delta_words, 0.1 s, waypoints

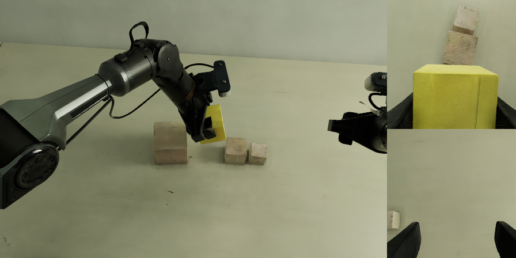R 317 480 316, 11 80 59, 98 1 -19, 71. L 32 557 388, 44 90 2, 11 -3 -99, 59. Camera 702, 0 83 55, 100 0 0

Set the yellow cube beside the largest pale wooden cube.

R right 0 tipaway 0 open 1 L right 5 down 43 near 2 cw 8 tipleft 6 close 41
